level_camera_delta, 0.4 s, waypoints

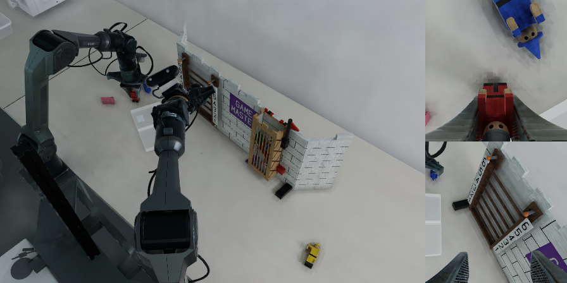R -72 720 696, 8 59 81, 90 -38 19, 54. L -284 971 958, -1 100 0, 98 1 -20, 21. Camera 1010, -1 79 61, 100 1 0

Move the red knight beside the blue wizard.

R468609568472493516481 L500488499500500501534
